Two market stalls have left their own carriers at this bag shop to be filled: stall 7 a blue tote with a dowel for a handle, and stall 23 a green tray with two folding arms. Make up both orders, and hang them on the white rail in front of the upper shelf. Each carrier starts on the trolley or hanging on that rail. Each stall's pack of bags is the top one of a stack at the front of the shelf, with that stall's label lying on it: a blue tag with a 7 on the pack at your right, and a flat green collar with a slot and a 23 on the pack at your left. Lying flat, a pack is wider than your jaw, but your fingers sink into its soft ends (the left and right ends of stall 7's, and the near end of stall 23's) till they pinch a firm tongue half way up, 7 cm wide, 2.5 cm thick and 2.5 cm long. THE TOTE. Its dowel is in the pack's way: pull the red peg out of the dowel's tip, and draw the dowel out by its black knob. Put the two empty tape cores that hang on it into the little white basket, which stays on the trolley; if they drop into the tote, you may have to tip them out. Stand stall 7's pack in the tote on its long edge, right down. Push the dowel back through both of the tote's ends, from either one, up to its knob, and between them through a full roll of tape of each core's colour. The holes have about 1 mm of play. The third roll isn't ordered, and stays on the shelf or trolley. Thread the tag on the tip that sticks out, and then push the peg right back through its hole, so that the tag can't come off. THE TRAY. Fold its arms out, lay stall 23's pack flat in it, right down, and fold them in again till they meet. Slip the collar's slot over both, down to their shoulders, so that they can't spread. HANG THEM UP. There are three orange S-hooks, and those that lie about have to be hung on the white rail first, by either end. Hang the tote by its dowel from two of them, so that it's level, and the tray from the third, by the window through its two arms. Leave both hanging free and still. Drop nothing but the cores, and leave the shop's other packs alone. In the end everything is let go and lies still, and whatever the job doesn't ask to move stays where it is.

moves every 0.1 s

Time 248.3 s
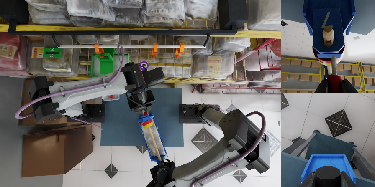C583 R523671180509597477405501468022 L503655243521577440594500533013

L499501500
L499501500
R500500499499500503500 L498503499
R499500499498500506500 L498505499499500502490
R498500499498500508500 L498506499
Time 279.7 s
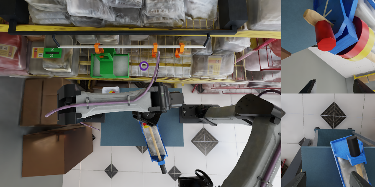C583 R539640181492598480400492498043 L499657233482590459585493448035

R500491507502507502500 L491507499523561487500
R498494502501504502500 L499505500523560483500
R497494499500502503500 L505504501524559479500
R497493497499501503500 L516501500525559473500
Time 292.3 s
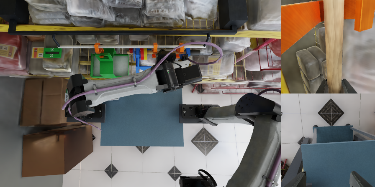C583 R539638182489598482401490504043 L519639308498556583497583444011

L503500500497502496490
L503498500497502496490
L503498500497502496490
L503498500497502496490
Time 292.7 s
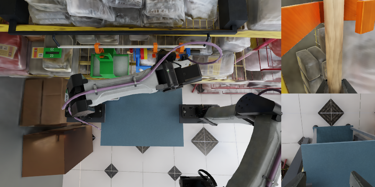C583 R539638182489598482401490504043 L519639308498556583497582444011

L503498499497502496490
L502498498498502497490
L501498499499501498490
hold
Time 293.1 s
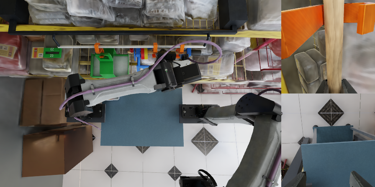C583 R539638182489598482401490504043 L519639308501558582498582442011

hold
hold
hold
hold
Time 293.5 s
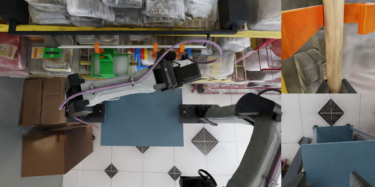C583 R539638182489598482401490504043 L519639308501558581498581442011

hold
hold
hold
hold
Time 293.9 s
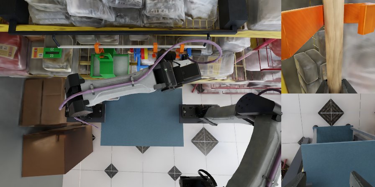C583 R539638182489598482401490504043 L519639308501558581498581442011

hold
hold
hold
hold
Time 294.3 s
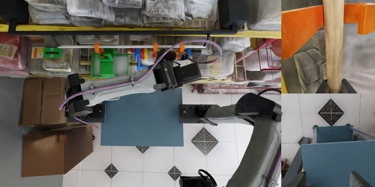C583 R539638182489598482401490504043 L519639308501558581498581442011

hold
hold
hold
hold
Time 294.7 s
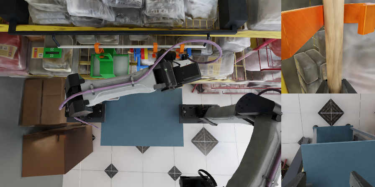C583 R539638182489598482401490504043 L519639308501558581498581442011

hold
hold
hold
hold
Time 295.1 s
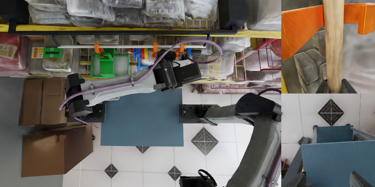C583 R539638182489598482401490504043 L519639308501558581498581442011

hold
hold
hold
hold
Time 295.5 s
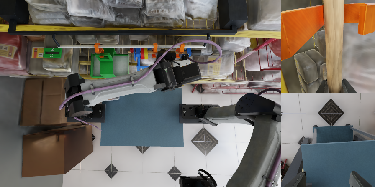C583 R539638182489598482401490504043 L519639308501558581498581442011

hold
hold
hold
hold
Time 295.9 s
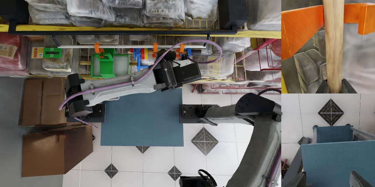C583 R539638182489598482401490504043 L519639308501558581498581442011

hold
hold
hold
hold
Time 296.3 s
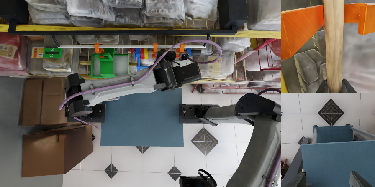C583 R539638182489598482401490504043 L519639308501558581498581442011

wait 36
L500504500
L501508501
L501513501
L500517501
L499519500
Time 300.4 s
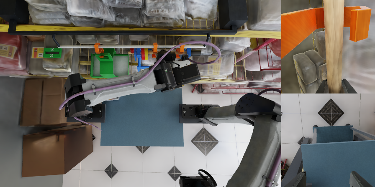C583 R539638182489598482401490504043 L520641308501558582499582442011

L499518500
L500512501
L500508500
L499508499
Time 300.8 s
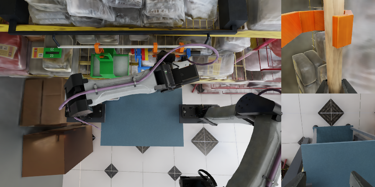C583 R539638182489598482401490504043 L520643309502557582500582443011

L498508499
L498508499
L498508499
L498508498497501501490
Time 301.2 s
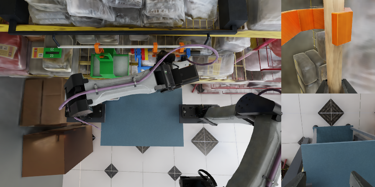C583 R539638182489598482401490504043 L520643309501555583499583445011

L498508498497501501490
L498508497496501501490
L498507497495501501490
L498508497495501501490
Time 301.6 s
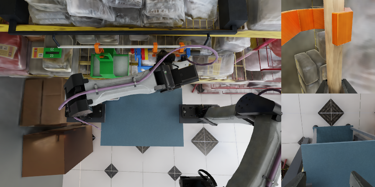C583 R539638182489598482401490504043 L520643309501555584500584445011

L498507497495501501490
L499507497495501501490
L499507497496501501490
L499507498497500501490
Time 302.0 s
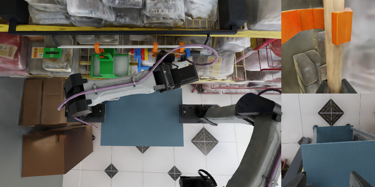C583 R539638182489598482401490504043 L520643309502556583499583444011

L499507498
L499507498498500501534
L500506499498500500534
L500506499498500501525
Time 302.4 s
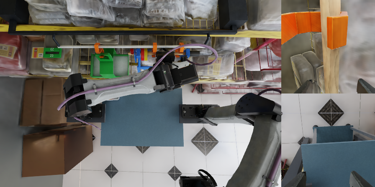C583 R539638182489598482401490504043 L520644308503558582500582442043

L499503500
L499503500
L499503500
L499503501
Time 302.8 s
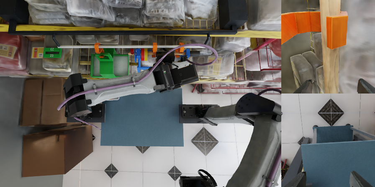C583 R539638182489598482401490504043 L520644308503558582500582442043

L499503501
L499503500
L499503501
L499502501
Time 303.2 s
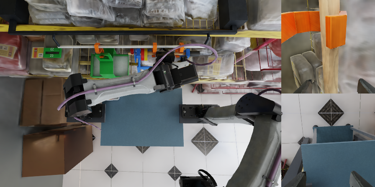C583 R539638182489598482401490504043 L520644308503558582500582442043

L499502501
L500502501
L500502501
L500502501
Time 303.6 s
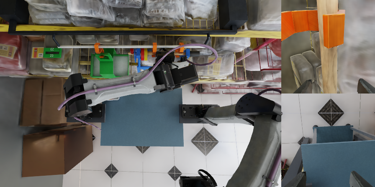C583 R539638182489598482401490504043 L520644308502558581499581442043

hold
hold
hold
hold
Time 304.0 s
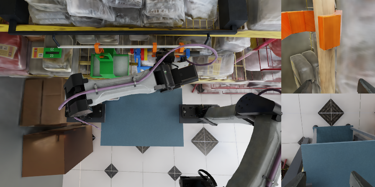C583 R539638182489598482401490504043 L520645308502558581499581442043

hold
hold
hold
hold
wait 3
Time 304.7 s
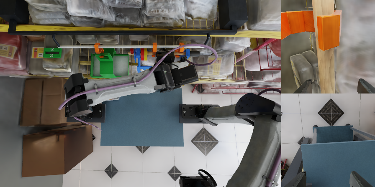C583 R539638182489598482401490504043 L520645308502558581499581442043

hold
hold
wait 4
L498494491
L496488481500500502500
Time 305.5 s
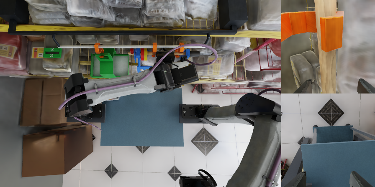C583 R539638182489598482401490504043 L520644308502558581499581442044

L495480468500500501500
L496473458
L495476450501500499500
L493481447501501497500
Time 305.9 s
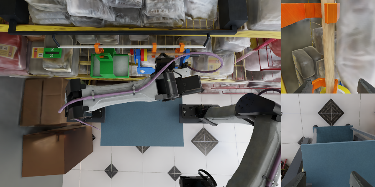C583 R539638182489598482401490504043 L519639298501558582500582442044

L484491456501498495500
L477493467501495491500
L463495482503487478500
L455495492505481466500
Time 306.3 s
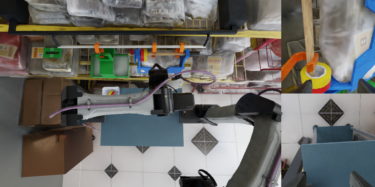C583 R539638182489598482401490504043 L510641290499557582510582444044

L444498499508477454500
L440500503510474446500
L437503505512474441500
L439504507514474438500
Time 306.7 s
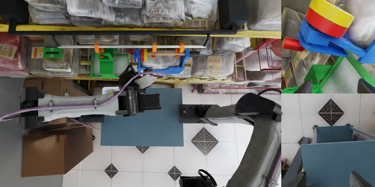C583 R539638182489598482401490504043 L486645292499549587556572460044

L442505506516476437500
L445505507517477437500
L451504506517480441500
L457503505516482446500
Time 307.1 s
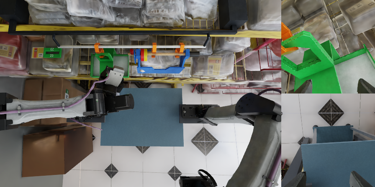C583 R539638182489598482401490504043 L464651294501536593593534486044

L471500503513487457500
L480498502510490467500
L493496501507495478500
L499496500504498487500
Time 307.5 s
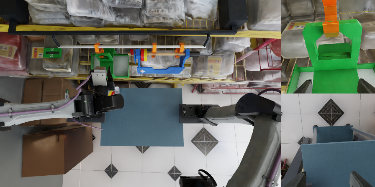C583 R539638182489598482401490504043 L456651296499527596600505499044

L503496499503500493500
L503497498502501496500
L502498498
L502499498
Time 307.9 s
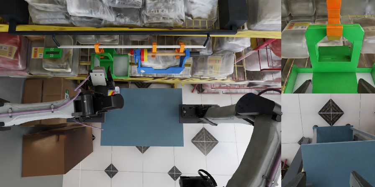C583 R539638182489598482401490504043 L456651296499526597600500501044

L502499498
L502499498
L502499499
hold
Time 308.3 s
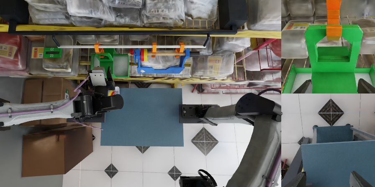C583 R539638182489598482401490503043 L457651296500525597600499500044

hold
hold
hold
hold
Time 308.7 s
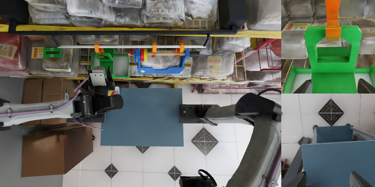C583 R539638182489598482401490503043 L457650296500525597600499500044

hold
hold
L500501501499500500540
L501501503499500500540
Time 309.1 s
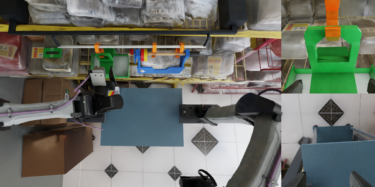C583 R539638182489598482401490503043 L457650296501525597600500499072

L501501505499500500523
L501502507
L501502508
L503502509
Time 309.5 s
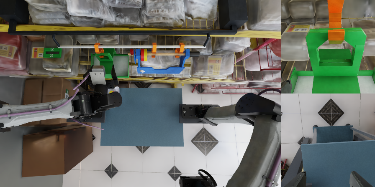C583 R539638182489598482401490503043 L456651298499524597600501501085

L505502509498502499500
L505502510498503499500
L505501510498503498500
L506500511498503498500
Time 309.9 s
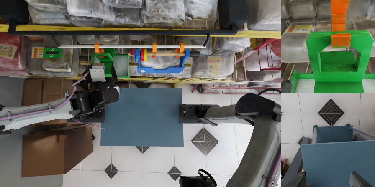C583 R539638182489598482401490503043 L455651300499525597600501501085

L507500512498503498500
L507501513498503498500
L508501513498503498500
L509501514498504498500
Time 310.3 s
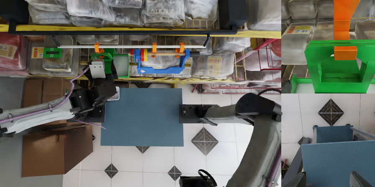C583 R539638182489598482401490503043 L455651304498526597600501502085

L508500514499504497500
L507501514499503498500
L508500510499504498500
L509499506499504497500
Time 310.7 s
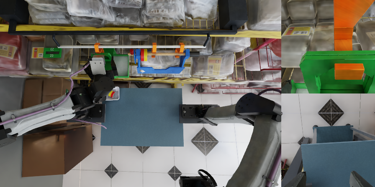C583 R539638182489598482401490503043 L455652308498527596600502502085

L508499503500504497500
L507499502500503497500
L505499502500502497500
L505499502499502497500
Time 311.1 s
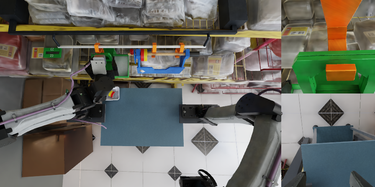C583 R539638182489598482401490503043 L456652308500527596600502500085

L504500502
L503499501
L503499501
L502498501
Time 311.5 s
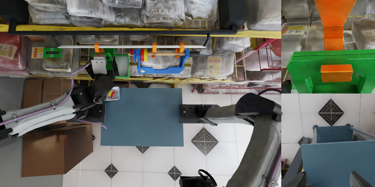C583 R539638182489598482401490503043 L457653308501528596600501498085

L501498501
L500497501
L500497501
L500497500
L501497500
L501497500
L500497500
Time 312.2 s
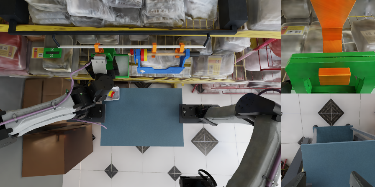C583 R539638182489598482401490503043 L457652308502528596600500498085

hold
hold
hold
hold
hold
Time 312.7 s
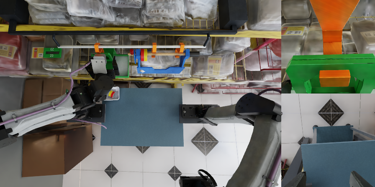C583 R539638182489598482401490503043 L457652308502528596600500498085

L500501500500499500460
L500501500500499500460
L500500500500499500460
L500501500500500501460
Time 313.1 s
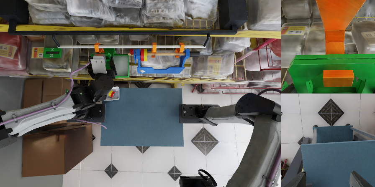C583 R539638182489598482401490503043 L457652308501528596600499499064

L500501500500500501460
L500500500500500501460
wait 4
L499496500
L499492499
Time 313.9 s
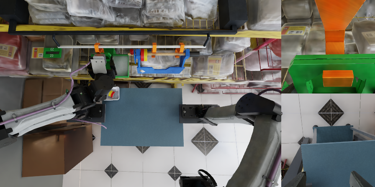C583 R539638182489598482401490503043 L456652308500528596600500500064

L499488498
L500484498
L501482496
L502479495503500496490
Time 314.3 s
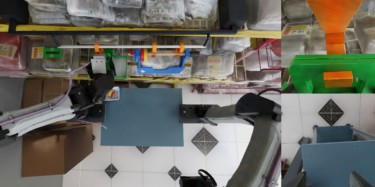C583 R539638182489598482401490503043 L456651307500530595600505498064

L501479494503499495490
L499479494504498495490
L497480493504496495490
L496481492504496495490
